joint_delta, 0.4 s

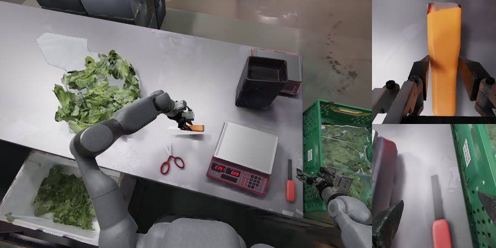R joints -39 -53 -20 127 126 -14 -1, 372 -487 159, 61 -7 -79, -11 -99 0, 88. L joints -55 -65 108 -75 -78 11 49, 572 64 65, 4 -50 -87, -100 -8 0, 34. Camera 103 37 1076, 43 5 -90, 12 -99 0

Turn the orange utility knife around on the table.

R500500500500500500500501 L557457474638587362655466
